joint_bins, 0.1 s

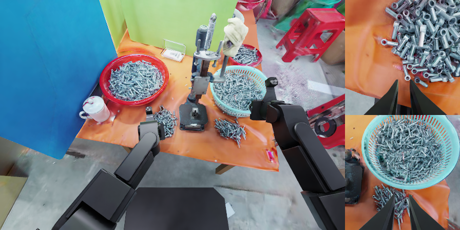R joints -1 26 12 -101 -24 -15 56, 537 -288 179, 65 0 -76, 0 -100 0, 20. L joints 6 -3 -30 79 10 38 -66, 477 111 36, 26 6 -96, 15 -99 -2, 17. Torso joints 40. Base. Camera 217 24 674, 50 0 -87, 0 -100 0

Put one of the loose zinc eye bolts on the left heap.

128 128 128 128 128 128 128 52 128 128 128 128 129 128 128 46 128 128 128 128
